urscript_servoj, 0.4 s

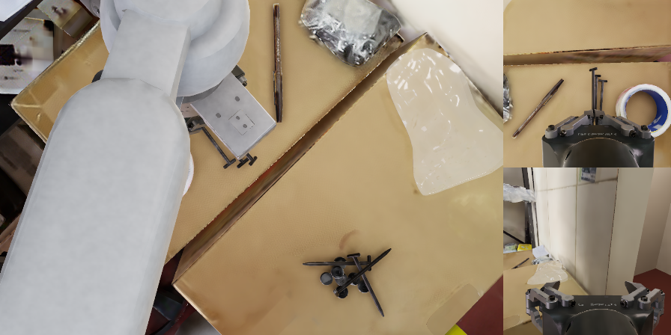R joints -105 57 71 134 42 -33 -22, 420 -342 180, 93 26 -28, 27 -96 1, 102. L joints 143 80 -60 -38 -56 -35 76, 630 151 70, -14 -12 -98, -68 74 1, 4. Camera 593 151 720, -3 -7 -100, 2 -100 7
servoj([-1.8333, 1.0003, 1.2395, 2.3314, 0.7348, -0.5809, -0.3921]) # right
rq_move(0) # right
servoj([2.4980, 1.4008, -1.0497, -0.6672, -0.9803, -0.6088, 1.3322]) # left
rq_move(246) # left

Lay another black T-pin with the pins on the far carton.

servoj([2.5895, 1.4015, -1.1267, -0.5719, -0.8977, -0.6478, 1.3401]) # left
rq_move(255) # left
